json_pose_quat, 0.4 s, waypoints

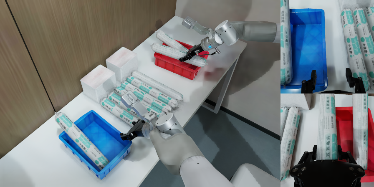R 662 -223 134, 64 3 -77, 8 -100 2, 43. L 603 254 125, 70 -4 -71, -4 -100 2, 59. Camera 243 628 919, 42 -51 -75, -78 -63 -1
{"right": {"position": [0.662, -0.223, 0.134], "rotation": [0.003, -0.940, -0.043, -0.338], "gripper": 0.043}, "left": {"position": [0.603, 0.254, 0.125], "rotation": [0.015, 0.926, -0.016, 0.377], "gripper": 0.059}}

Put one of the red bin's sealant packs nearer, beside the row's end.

{"right": {"position": [0.550, -0.141, 0.092], "rotation": [0.007, -0.930, -0.027, -0.366], "gripper": 0.000}, "left": {"position": [0.679, 0.361, 0.113], "rotation": [0.010, 0.905, -0.017, 0.426], "gripper": 0.060}}
